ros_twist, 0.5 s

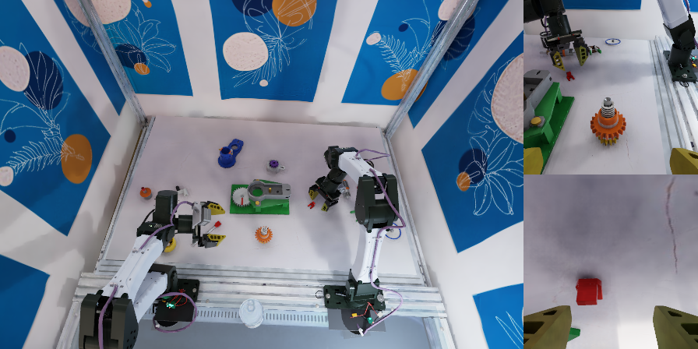R 338 -213 39, -25 27 -93, -78 -62 3, 50. L 170 138 176, 13 -96 -23, -99 -14 -1, 77. Camera -165 18 991, 55 0 -84, 4 -100 3

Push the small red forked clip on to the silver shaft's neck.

right_twist: {linear: {x: -0.005, y: 0.006, z: -0.020}, angular: {x: 0.00, y: 0.00, z: 0.00}}
right_gripper: {position: 0.049}
left_twist: {linear: {x: 0.000, y: 0.000, z: 0.000}, angular: {x: 0.00, y: 0.00, z: 0.00}}
left_gripper: {position: 0.078}
